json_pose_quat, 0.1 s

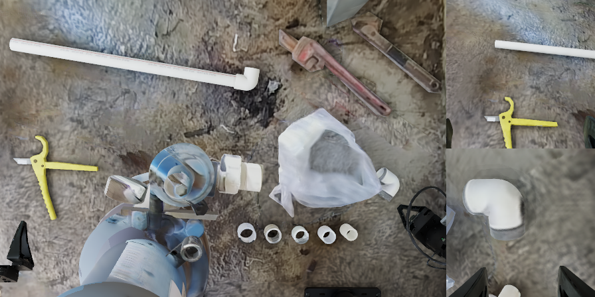R 252 -354 95, 28 25 -93, -56 -74 -37, 52. L 273 511 306, 84 0 -55, 1 -100 2, 98. Camera 497 129 1060, -10 -4 -99, 2 -100 4
{"right": {"position": [0.252, -0.354, 0.095], "rotation": [0.168, -0.928, 0.318, -0.094], "gripper": 0.052}, "left": {"position": [0.273, 0.511, 0.306], "rotation": [0.008, 0.879, 0.011, 0.476], "gripper": 0.098}}

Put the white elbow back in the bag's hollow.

{"right": {"position": [0.261, -0.348, 0.091], "rotation": [0.203, -0.924, 0.311, -0.094]}, "left": {"rotation": [0.008, 0.879, 0.011, 0.477]}}
